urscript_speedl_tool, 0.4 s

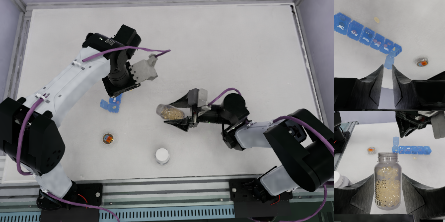R 8 692 207, -100 1 9, 9 1 100, 48. L -167 704 283, 0 100 4, 39 3 -92, 16. Camera 795, 0 95 30, 100 0 0

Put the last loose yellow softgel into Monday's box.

speedl(in_tool([0.000, 0.000, 0.000, 0.00, 0.00, 0.00]), a=5) # right
rq_move(168) # right
speedl(in_tool([0.138, -0.077, 0.109, -0.01, -0.01, -0.20]), a=5) # left
rq_move(189) # left
